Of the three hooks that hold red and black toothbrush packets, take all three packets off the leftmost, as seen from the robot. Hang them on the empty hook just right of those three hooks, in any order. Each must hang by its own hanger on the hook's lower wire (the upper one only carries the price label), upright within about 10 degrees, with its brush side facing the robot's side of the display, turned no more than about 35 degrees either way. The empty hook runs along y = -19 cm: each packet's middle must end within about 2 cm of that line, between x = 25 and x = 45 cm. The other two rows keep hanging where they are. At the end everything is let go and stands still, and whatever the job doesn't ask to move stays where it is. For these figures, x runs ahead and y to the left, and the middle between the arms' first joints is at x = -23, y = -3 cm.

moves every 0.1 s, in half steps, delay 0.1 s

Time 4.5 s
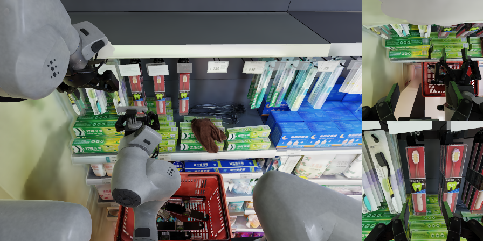C543 R466624398495505600600499505063e514619234 L441595374497589546600500506088e431547225

R490480529510500501500e482516525
R490476529512500501500
R492476525512500501500
R493476520510500501500
R495474516510500501500
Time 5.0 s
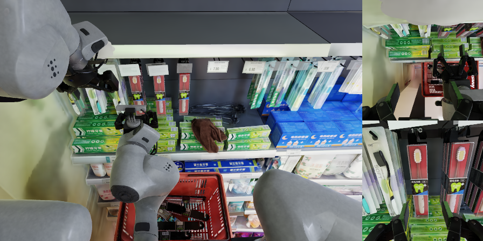C543 R465625401495504600600499505063e511619237 L441595374497589546600500506088e431547225

R497474512510500501500
R499474510510500501500
R499476510510500501500
R501478510510500499500
R501482510508500499500
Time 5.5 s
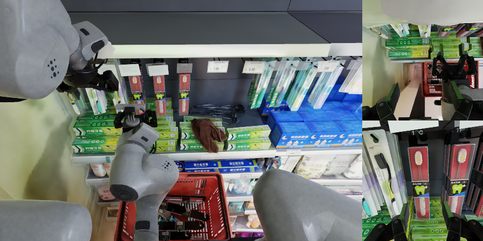C543 R464624402495503600600501505063e511620238 L441595374497589546600500506088e431547225

R503486508508500497500
R502488506506500498500
R502492504506500496500
R500492504506500496500
R502492504506500496500
